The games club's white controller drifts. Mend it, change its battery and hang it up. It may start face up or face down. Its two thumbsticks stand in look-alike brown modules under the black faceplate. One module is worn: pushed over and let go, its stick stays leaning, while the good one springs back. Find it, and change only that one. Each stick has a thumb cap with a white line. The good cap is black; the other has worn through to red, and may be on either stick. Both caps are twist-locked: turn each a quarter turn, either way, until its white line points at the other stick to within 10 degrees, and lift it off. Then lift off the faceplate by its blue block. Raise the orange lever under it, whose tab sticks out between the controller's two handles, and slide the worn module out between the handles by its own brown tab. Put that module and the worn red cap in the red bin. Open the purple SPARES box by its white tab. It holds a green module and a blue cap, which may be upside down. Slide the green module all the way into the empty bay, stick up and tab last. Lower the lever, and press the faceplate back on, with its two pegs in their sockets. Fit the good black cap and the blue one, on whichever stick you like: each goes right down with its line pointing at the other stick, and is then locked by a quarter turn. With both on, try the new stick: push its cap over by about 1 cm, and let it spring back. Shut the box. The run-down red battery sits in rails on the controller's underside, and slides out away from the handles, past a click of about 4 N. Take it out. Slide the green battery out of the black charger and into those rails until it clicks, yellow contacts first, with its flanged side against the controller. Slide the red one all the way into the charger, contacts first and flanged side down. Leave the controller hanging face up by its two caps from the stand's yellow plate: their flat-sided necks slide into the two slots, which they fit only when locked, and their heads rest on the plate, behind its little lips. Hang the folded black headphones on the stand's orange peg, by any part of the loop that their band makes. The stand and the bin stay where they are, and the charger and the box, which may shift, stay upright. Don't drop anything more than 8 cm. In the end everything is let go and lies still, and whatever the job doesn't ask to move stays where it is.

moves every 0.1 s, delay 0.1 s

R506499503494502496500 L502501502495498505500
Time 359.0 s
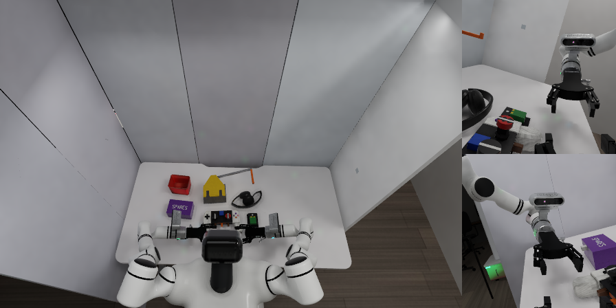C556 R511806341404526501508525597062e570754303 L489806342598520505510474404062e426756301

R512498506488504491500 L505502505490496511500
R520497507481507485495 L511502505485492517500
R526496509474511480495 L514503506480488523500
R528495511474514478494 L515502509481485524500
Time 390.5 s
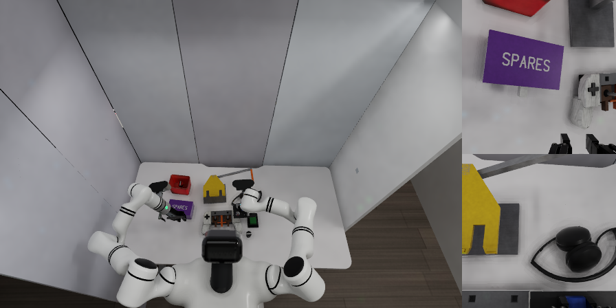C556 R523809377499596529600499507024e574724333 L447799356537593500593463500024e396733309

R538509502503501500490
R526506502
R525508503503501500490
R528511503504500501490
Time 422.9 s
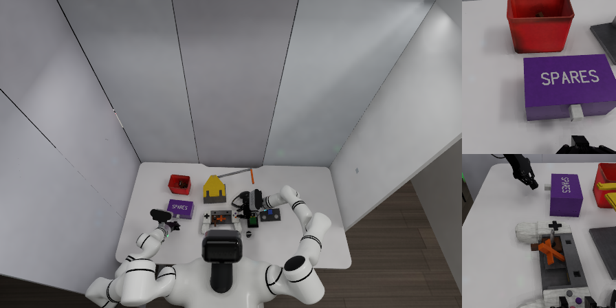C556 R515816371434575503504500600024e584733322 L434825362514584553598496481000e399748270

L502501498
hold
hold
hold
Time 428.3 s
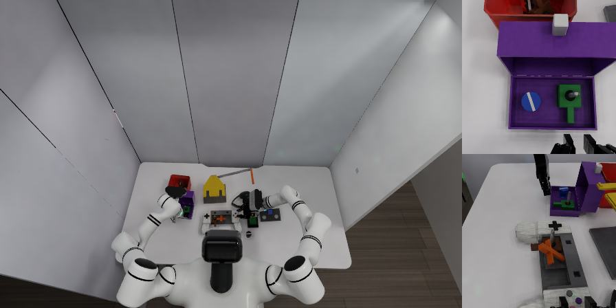C556 R515816371434575503504500600024e584733322 L443823369502598520599500489017e411746309

hold
hold
L500504508
L500507516
L503509518
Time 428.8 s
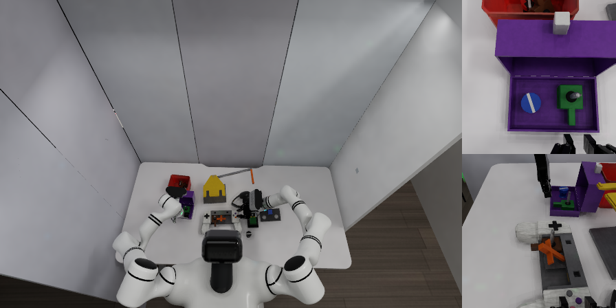C556 R515816371434575503504500600024e584733322 L442824371501598520599501489017e412746310

L504510515
L503508510
L503507506
L502508502
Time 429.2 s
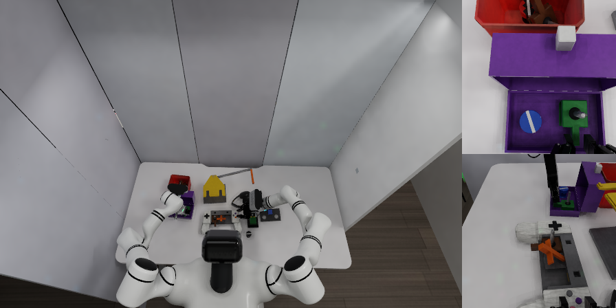C556 R515816371434575503504500600024e584733322 L443828375502598520599501489017e415745313

L501507500
L500504500
L500504500
L500506500
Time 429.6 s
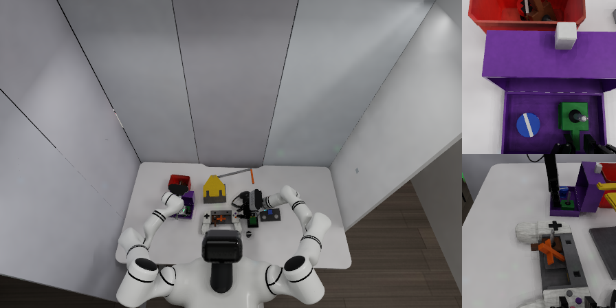C556 R515816371434575503504500600024e584733322 L443830376502598521599500489017e416746313

L500507500
L500506499
L500504499
L500502499
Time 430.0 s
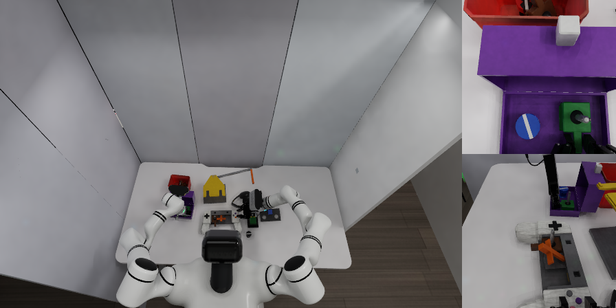C556 R515816371434575503504500600024e584733322 L444832376502598521599500489017e416746313

hold
L500501500500500500492
L500501500500500500492
L499500500500500500490
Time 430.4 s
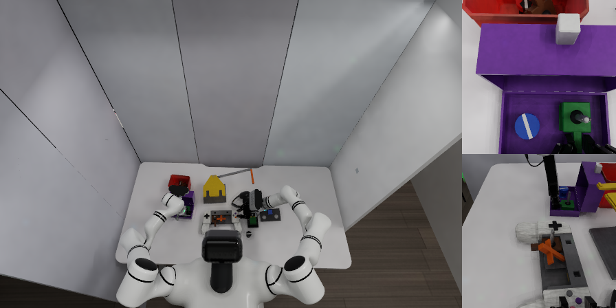C556 R515816371434575503504500600024e584733322 L444833376502598521599500489013e416746313

L500500500500500500492
L500500500500500500493
L500500500500500500495
L500500500500500500495
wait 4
L500490500
L500480500
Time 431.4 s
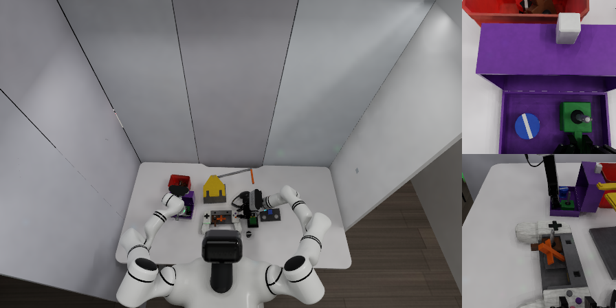C556 R515816371434575503504500600024e584733322 L444833376502598521599500489009e416746313

L503473492
L506470484
L517477469500499500492
L528483459499498500492
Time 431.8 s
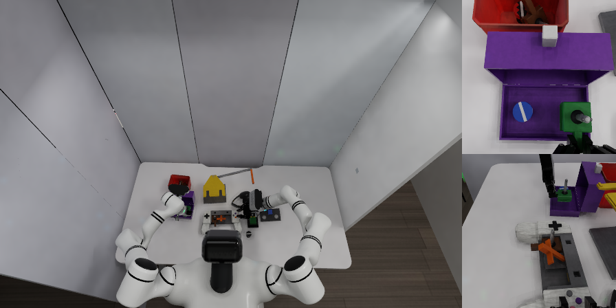C556 R515816371434575503504500600024e584733322 L446822371502598521599500490009e414746311

L536486453498499500492
L537485454499499500492e521517488
L539487457500498499492e526515492
L542488459499498499492
